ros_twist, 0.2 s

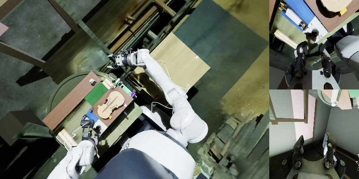R 550 -238 241, 70 64 -33, -70 71 -10, 67. L 274 151 271, 12 -10 -99, -69 -72 -1, 40. Camera 231 -151 1132, 7 -8 -99, -73 -68 0

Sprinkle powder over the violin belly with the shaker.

right_twist: {linear: {x: 0.033, y: 0.114, z: -0.078}, angular: {x: -0.30, y: 0.37, z: 0.11}}
right_gripper: {position: 0.068}
left_twist: {linear: {x: 0.000, y: 0.000, z: 0.000}, angular: {x: 0.00, y: 0.00, z: 0.00}}
left_gripper: {position: 0.041}
